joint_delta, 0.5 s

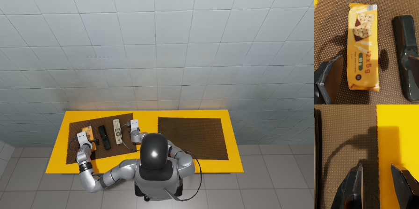R joints -71 21 55 42 89 17 -64, 294 176 37, 59 25 -77, 20 -97 -16, 32. L joints 39 66 60 -4 -76 57 1, 185 444 101, 64 28 -72, 41 -91 0, 79. Camera -166 -18 1123, 53 3 -85, 3 -100 -2

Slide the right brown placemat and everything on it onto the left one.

R504517504578497488579501 L500500500500500500500501
